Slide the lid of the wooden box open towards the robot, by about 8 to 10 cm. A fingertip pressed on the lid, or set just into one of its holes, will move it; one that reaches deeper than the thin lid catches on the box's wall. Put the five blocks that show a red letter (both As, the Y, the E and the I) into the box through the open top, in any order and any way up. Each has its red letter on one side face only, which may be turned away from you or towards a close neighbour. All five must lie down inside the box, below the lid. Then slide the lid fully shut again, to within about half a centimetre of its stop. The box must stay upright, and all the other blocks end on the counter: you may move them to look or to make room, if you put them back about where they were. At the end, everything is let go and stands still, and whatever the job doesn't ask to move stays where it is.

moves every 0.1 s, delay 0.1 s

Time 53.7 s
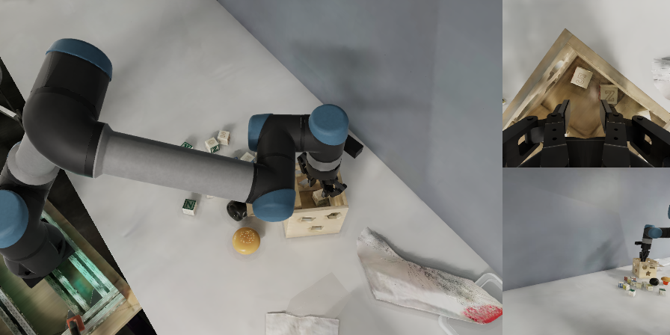C557 R539741390506600507569501428035

R497468497494500505500
R498473498495500504500
R499478499496500503500
R499482500497500503500
R500487500498500502500
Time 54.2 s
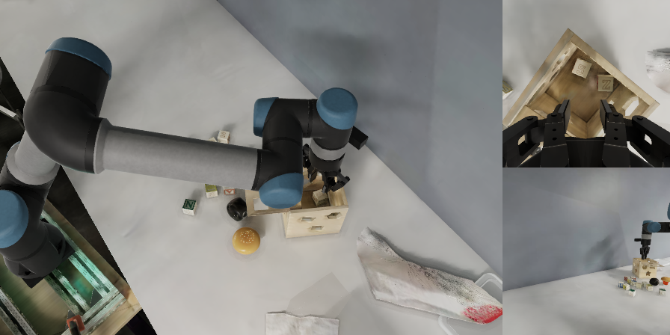C557 R539734388501600502569500428035

R500491501
R500494501
R501495501
R501496502
R501497502
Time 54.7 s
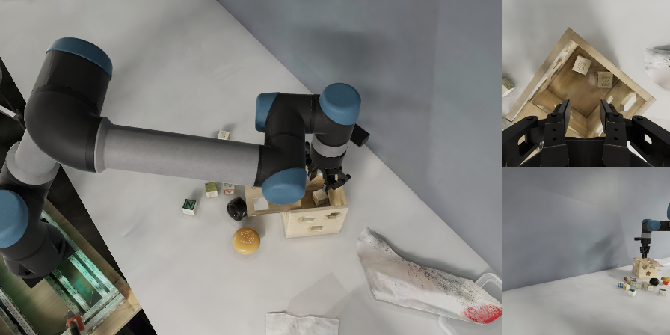C557 R538732388500600501569501428035

R501497502
R501498501
hold
hold
hold
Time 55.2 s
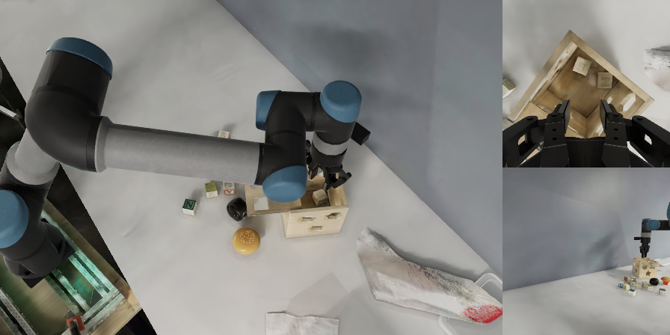C557 R539731389500600500569500428035

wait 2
R497500501500501500500
R491498504499504499500
R481496509499509497500
R468492515499515495500
R454489521500521493500
R441487525500527491500
